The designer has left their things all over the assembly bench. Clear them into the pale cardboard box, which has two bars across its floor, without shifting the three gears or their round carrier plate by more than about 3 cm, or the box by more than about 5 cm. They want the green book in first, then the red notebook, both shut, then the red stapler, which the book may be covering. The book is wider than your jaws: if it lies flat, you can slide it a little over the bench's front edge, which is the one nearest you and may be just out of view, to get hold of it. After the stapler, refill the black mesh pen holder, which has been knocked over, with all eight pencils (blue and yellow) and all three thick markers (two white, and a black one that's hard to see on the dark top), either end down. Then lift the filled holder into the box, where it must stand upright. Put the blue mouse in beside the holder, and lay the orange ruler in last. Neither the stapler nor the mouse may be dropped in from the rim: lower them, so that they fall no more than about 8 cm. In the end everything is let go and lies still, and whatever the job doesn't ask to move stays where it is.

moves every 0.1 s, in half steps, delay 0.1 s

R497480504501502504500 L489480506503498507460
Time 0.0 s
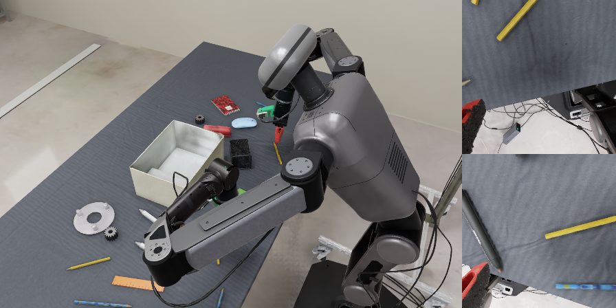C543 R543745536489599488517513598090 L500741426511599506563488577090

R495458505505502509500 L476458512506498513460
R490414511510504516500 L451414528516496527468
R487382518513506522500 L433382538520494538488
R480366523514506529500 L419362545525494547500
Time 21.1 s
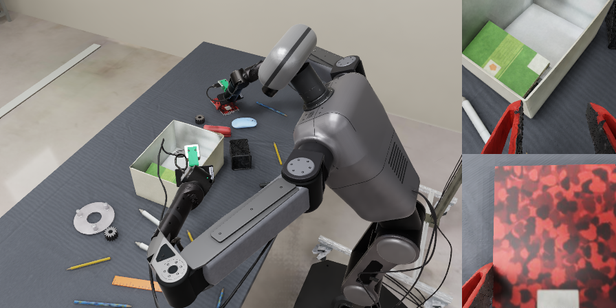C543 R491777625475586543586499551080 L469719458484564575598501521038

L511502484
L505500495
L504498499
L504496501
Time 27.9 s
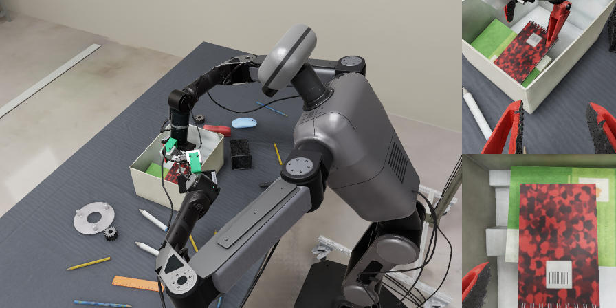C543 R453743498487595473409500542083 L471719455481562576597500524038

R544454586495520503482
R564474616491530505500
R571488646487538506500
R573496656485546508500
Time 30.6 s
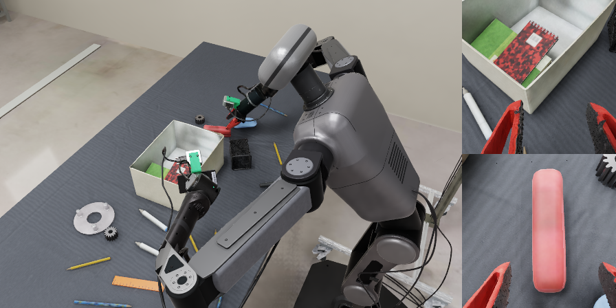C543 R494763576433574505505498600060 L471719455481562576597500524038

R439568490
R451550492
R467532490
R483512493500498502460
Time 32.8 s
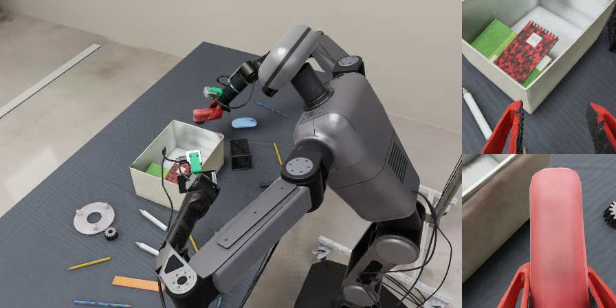C543 R475741562432570478467497594030 L471719455481562576597500524038

R415434376504446501490
R418476361508448491490
R418500357508452489490
R423518351508452487490
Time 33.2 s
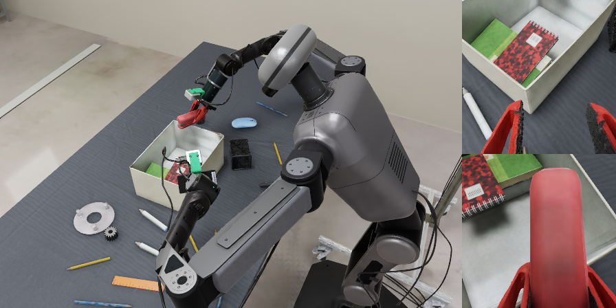C543 R460733542446574460436495577030 L471719455481562576597500524038

R425526352509454485490
R425534356506458489490
R425542356501460492490
R439558376499470494490
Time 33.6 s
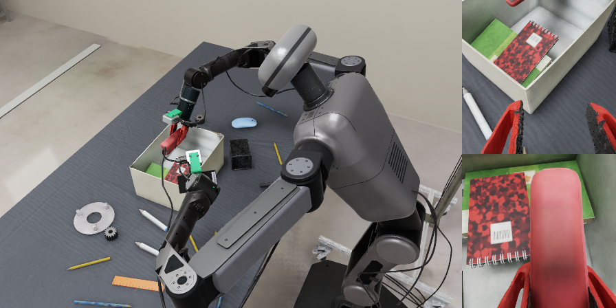C543 R445739517466580451415497553030 L471719455481562576597500524038

R451568394497480495490
R470570426496488497490
R478566450
R487546469
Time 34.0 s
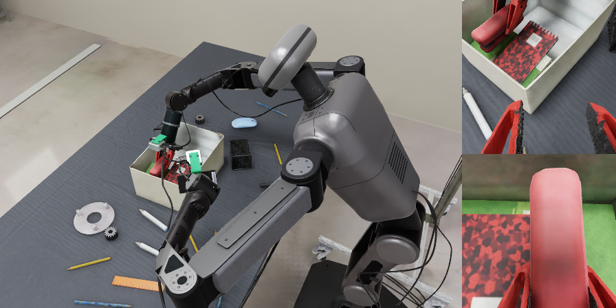C543 R437753500475580446409500541030 L471719455481562576597500524038

R489524482
R492506488500500500514
R495498491500500500513
R499496492498500502511
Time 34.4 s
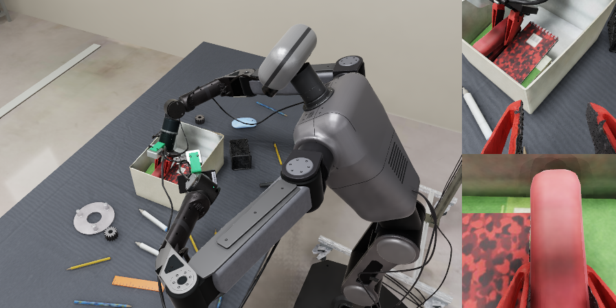C543 R435759499475581446409501542036 L471719455481562576597500524038

R501498496
hold
R501498496
hold
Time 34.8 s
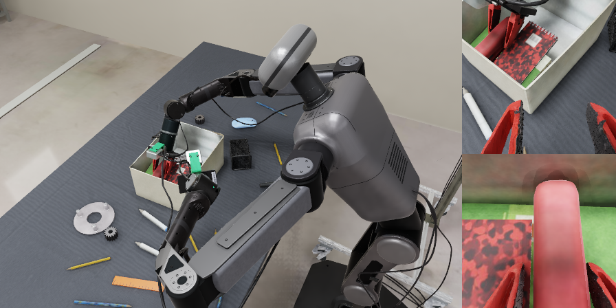C543 R435758498475580446409500542042 L471719455481562576597500524038

hold
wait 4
R505480509
R509460518
R517434541504498501493
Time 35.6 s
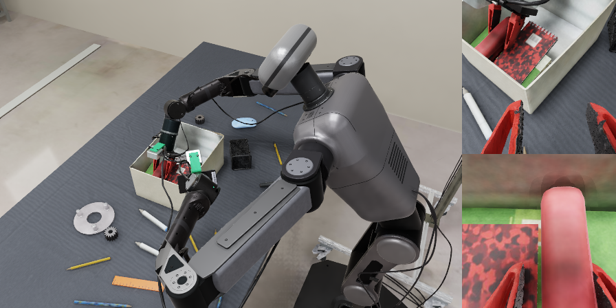C543 R436756497475579445409501542042 L471719455481562576597500524038

R527418557506500501493
R561430559512496498500
R590448557517492497500
R616458556521488495500 L507512517
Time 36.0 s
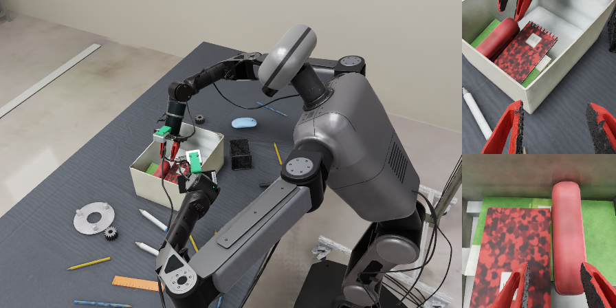C543 R445742504477582448408500540036 L471719455481562576597500524038

R628460558523488496500 L516524535500502500500
R635468557523488496500 L545550570498508498500
R634470559523490498500 L563570600496510497500
R636488557521490497500 L580580619497514495500
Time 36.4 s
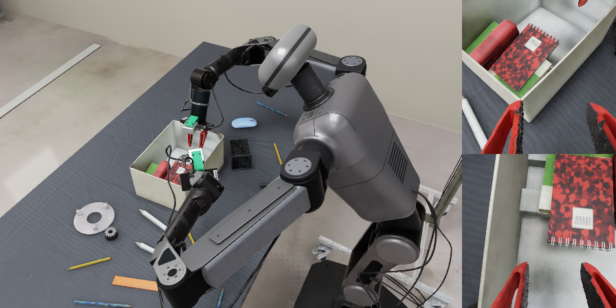C543 R471735512485590458405499531036 L472724463479562576597502525038

R639500555519492497500 L585582626499514494500
R637516551516494499500 L583584625499512492500
R638526549514494498500 L585584624499510492500
R640538548513496496500 L583582623499508494500
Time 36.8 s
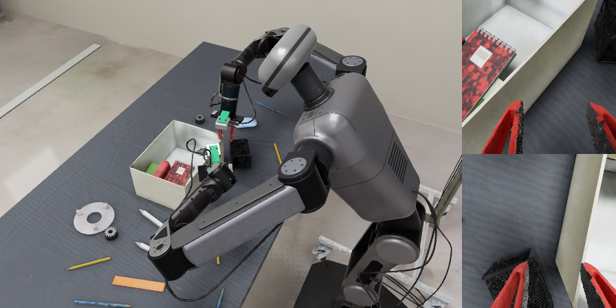C543 R497735520488594469403496524036 L484739485484563576598502520038

R640544548513496496500 L585582624499508496500
R638544549515496496500 L579572612499510496500
R638544549515496494500 L575564600499510494500
R638546549517494493500 L553544572499508496500
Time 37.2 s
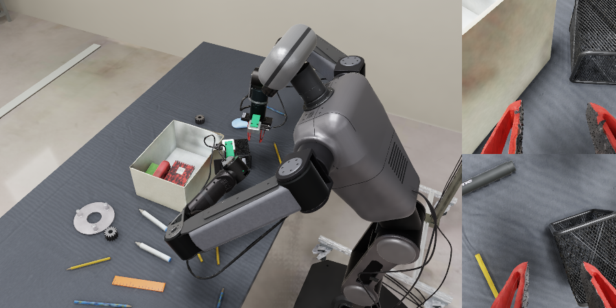C543 R524743528491597477402495520036 L495753506487564576599501516038

R637546551519492493500 L540528549500506498500
R639546552519492493500 L522514524
R641544554520494491500 L513508508
R630540550520494491500 L506504503
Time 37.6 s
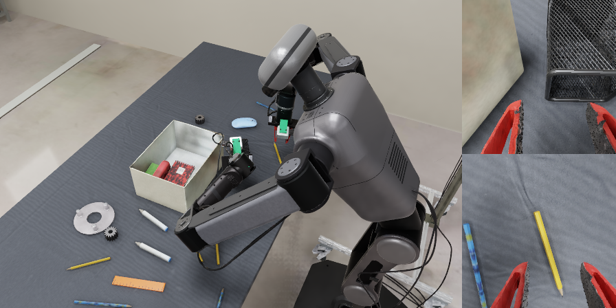C543 R546751536494599487401496513036 L501758514490564576599500513038

R618536546518494491500 L502504502
R586526532513496494500 L502504500
R561516524509500493500
R530508513505500497500
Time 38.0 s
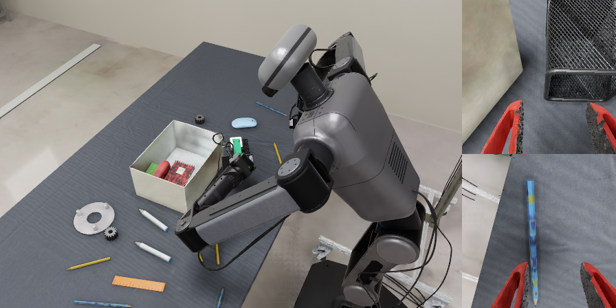C543 R569759545499600499400499508036 L501758514490564576599500513038

R511502506
hold
hold
hold
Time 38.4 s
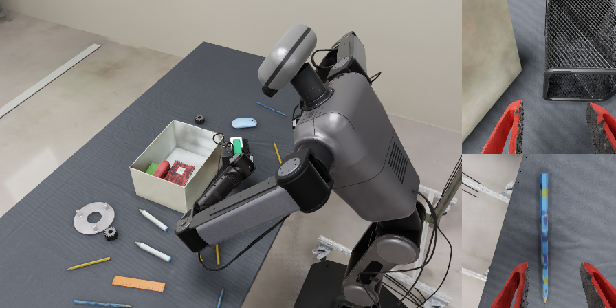C543 R571759545500600500400500508036 L502759514490564576599500513038

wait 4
L496510513
L494520525
L492538547
L493550564498502498500
L496548560
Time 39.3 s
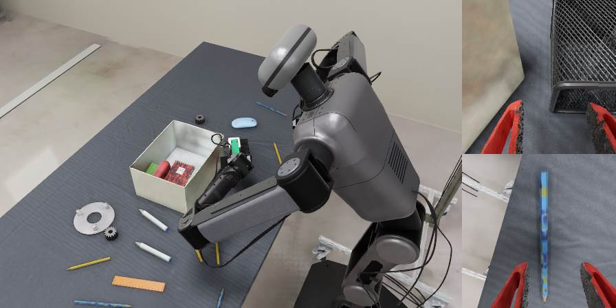C543 R571759545500600500400500508036 L499764520490565576599501513038

L502536551
L507522534
L507514521
L503510507500500498463
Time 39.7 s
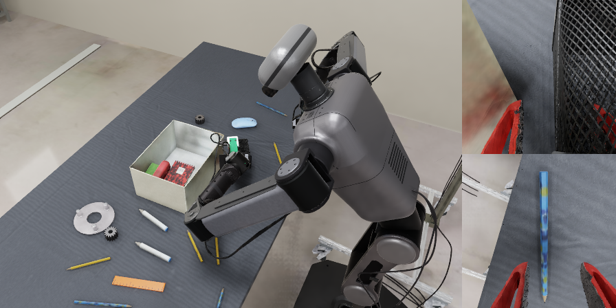C543 R571759545500600500400500508036 L498770528490564576599501512038

L502504502500500498463
L500500500500500500478
hold
hold
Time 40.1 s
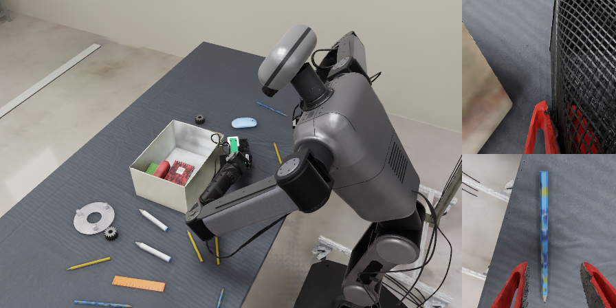C543 R571759545500600500400500508036 L499771529491565576599500512005

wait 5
L505480495500498498496
L512460492499498496496
L527446472491484480496
L532440457486470465496
L540446442479460454496
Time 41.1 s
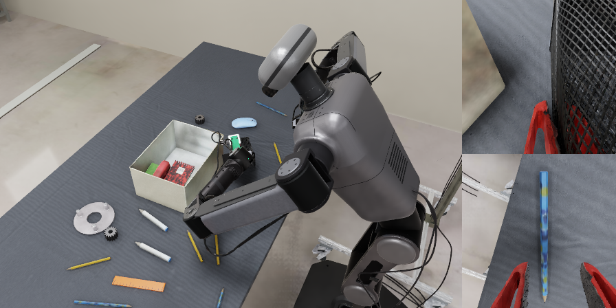C543 R571759545500600500400500508036 L502767526491569572598493519005

L537452433474452447496
L523458433473450445496
L509460437474450447496
L486466437472446449496
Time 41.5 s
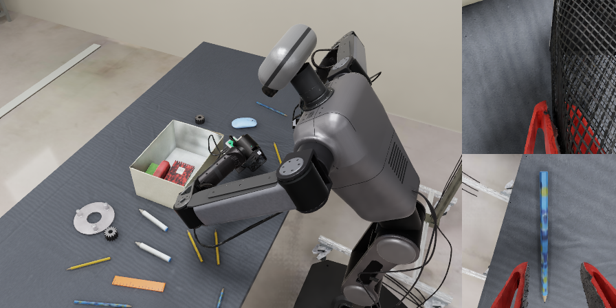C543 R571759545500600500400500508036 L512759510503585553571461559005

L476470435470444448496
L472470439472444449496
L472472439472444449496
L471480441472444447496
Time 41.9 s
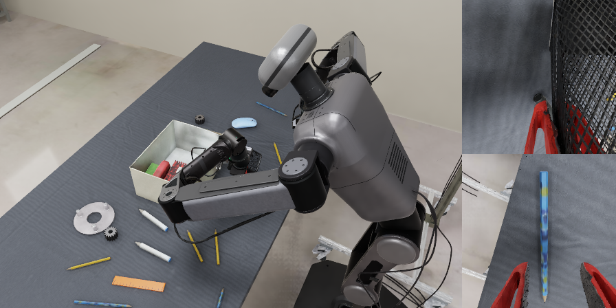C543 R571759545500600500400500508036 L511754497521591537524459588005

L471486444471442444496
L470492448471440444496
L471496453470442446496
L476500462475452455496
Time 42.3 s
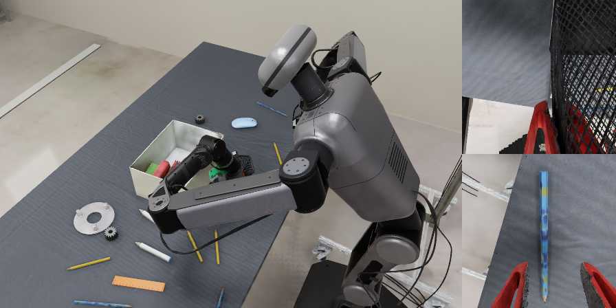C543 R571759545500600500400500508036 L510752487542586530480476595005

L481504468480458462496
L489524480488474476496
L492542488494486489496
L499540496499494496496
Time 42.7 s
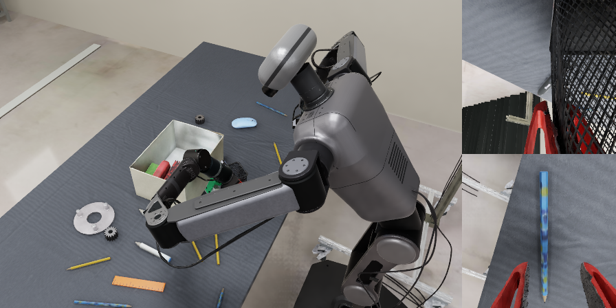C543 R571759545500600500400500508036 L506754481555577532450499587005

L504530499
L502516500500498498526
L500506502500498498526
L498500502500500500518
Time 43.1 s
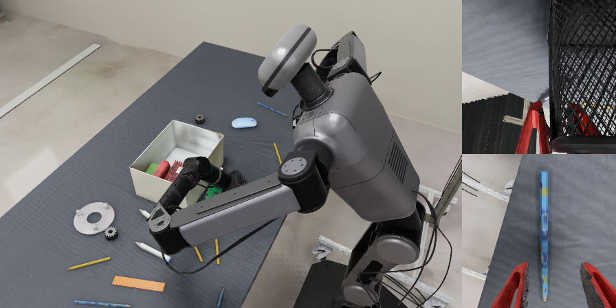C543 R571759545500600500400500508036 L507759480555577532449501586020

hold
hold
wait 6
R502516502 L493476495
R504532503 L485450491
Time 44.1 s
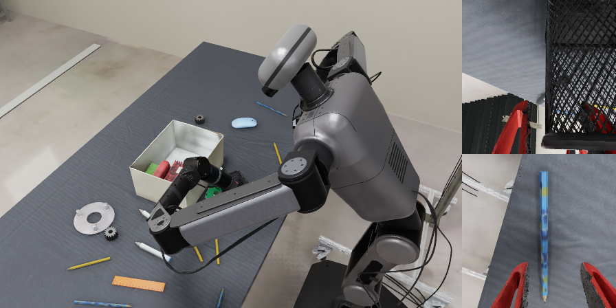C543 R571760545499600500400499508036 L507758481556576532449501586029

R510564502 L463420480
R512586502 L442404468
R511582498 L438428469
R505564495 L447456475
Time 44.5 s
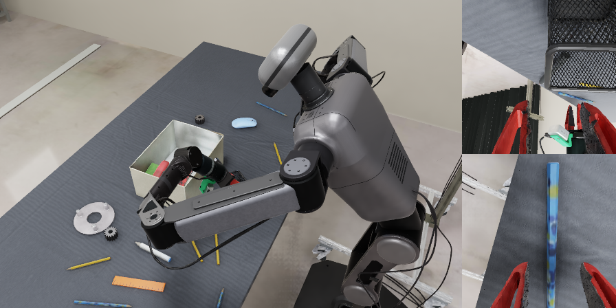C543 R573771547499600502400499508036 L501744477557576532450501586029

R501542494 L472482483
R499528496 L487494492
R498514498500498500464 L495500495
R496512497500498500464 L499502496
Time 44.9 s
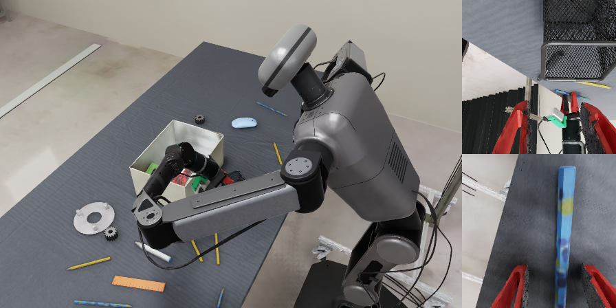C543 R574778547500600501400500508029 L496740475556576533449500586029

R496512499500500500478 L499502496
R496512499500502500494 L499502496
R496512499500502500494
R494512499500500502494
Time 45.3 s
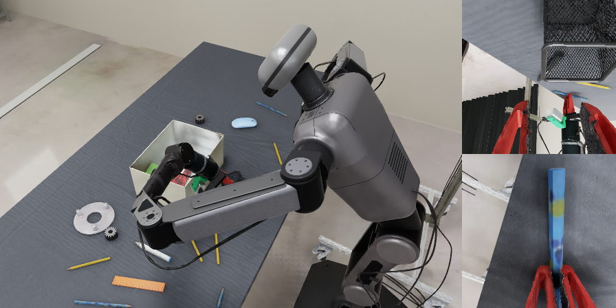C543 R574778547500600501400500507006 L496740475556576533449500586029

R494512499
R494512499
R496512499
R496512499
R494512499
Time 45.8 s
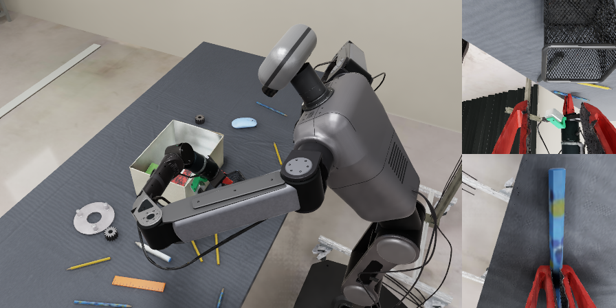C543 R574778547500600502400500507006 L496740475555576533449500586029

R494512499
R494512499
R496512499
R496490499 L499502482503514505507
R494468499 L498506463507528509507
R480432489491510505494 L495514432512550516500
R463408478487518508495 L497518408514568523500
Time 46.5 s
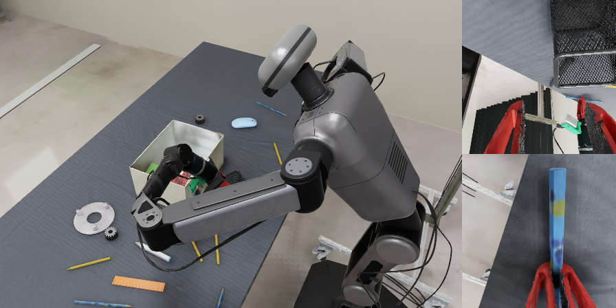C543 R574776545500600500400500506006 L495741471556578529458496591035

R431408462477526514495 L495522394514574525500
R404416442468532521495 L494524388516578525500
R388428431467532525495 L493526383516578525500
R385436424468528523495 L493526381516578525500
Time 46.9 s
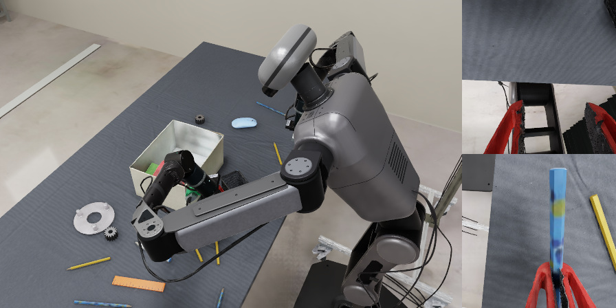C543 R561757537489598484405494530006 L494746449550586507522480595036

R382438416466524523495 L494528377516578525500
R382438418466522523495 L494528375516578523500
R384438418466522523495 L495528369514576523500
R384438420466524523495 L496530366514574525500
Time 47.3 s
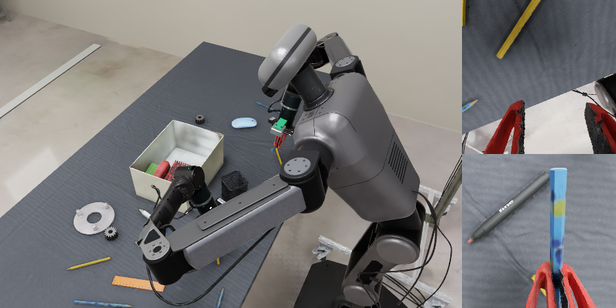C543 R541747523472590468413490548006 L492750428535594495571477567036

R382438420462528524495 L497530360514574525500
R384438418459530528495 L500528354514574523500
R386440418454536531495 L501524360513564520500
R388442415448538532495 L504520365511554518500
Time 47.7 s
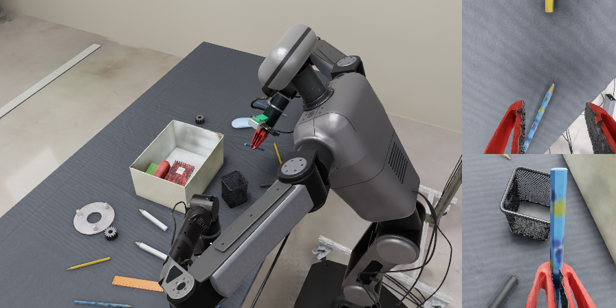C543 R518734509449573455429493570006 L489756404512599494599489509036

R397448414446538534495 L507514396506534511500
R402450419448540534495 L511510421499516506500
R428470431457532525495 L508506463500508502500
R451488439466520519495 L507502485
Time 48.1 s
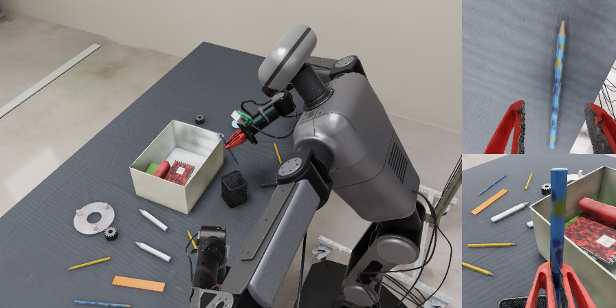C543 R494721494417535457457509590006 L489759385500600499598500478036

R480524460480512509495
R502554478491506503495
R516574488 L501502504
R522580491 L501502504
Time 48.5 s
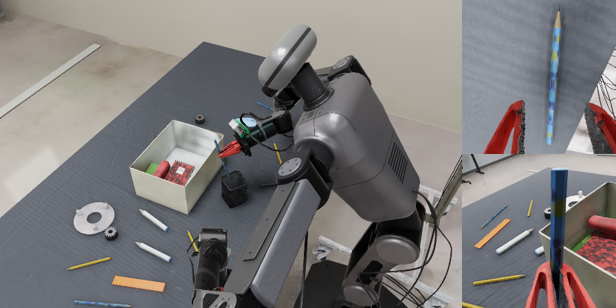C543 R490723487412523460463518591006 L489759384500600499598499478036

R523582496
R523582498
R518566499
R514552500
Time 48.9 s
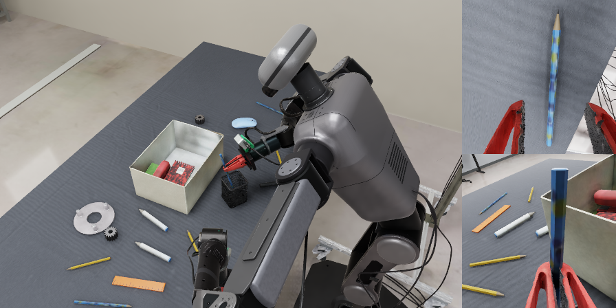C543 R495739485412523460463518591006 L489759384501600499598499478036

R506526501500500498514
R502512500500500498514
R498504500500500500510
hold
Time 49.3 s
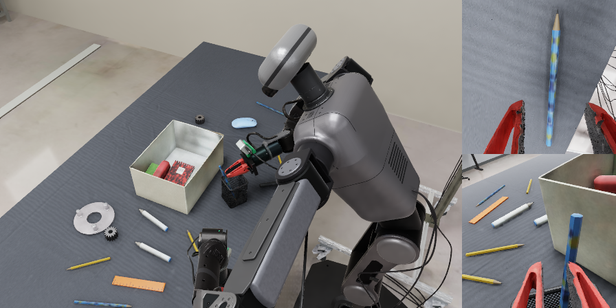C543 R496744485412524460463518591018 L489759384501600499598499478036

hold
hold
hold
hold
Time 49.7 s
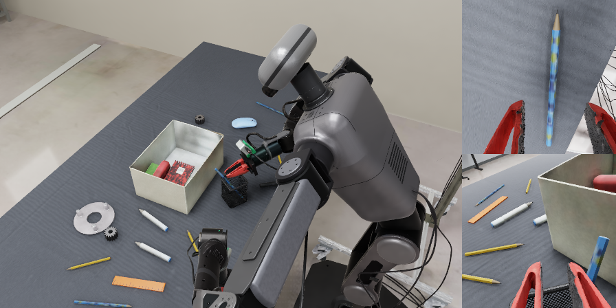C543 R496744485412524460464518591018 L489759384501600499598499478036

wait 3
R521488510 L502528500
R541478519 L502556498
R567460533507500481500 L510586500
R580450542518500463500 L514600500
R560446530515498470500 L518578503
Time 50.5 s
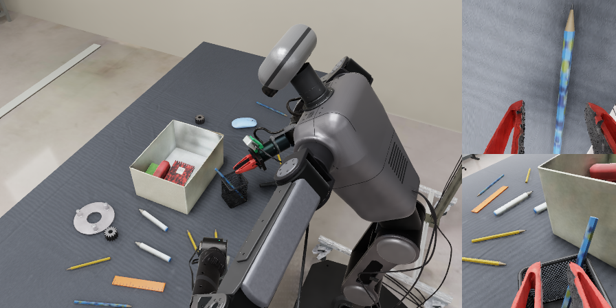C543 R506741489415535461466518592018 L488771383498600500598501478036

R536456516509498481500 L518550503
R517482509506500491500 L510522504500502498465
R504486501 L504508501500502500465
R500494500 L504506501500500498479
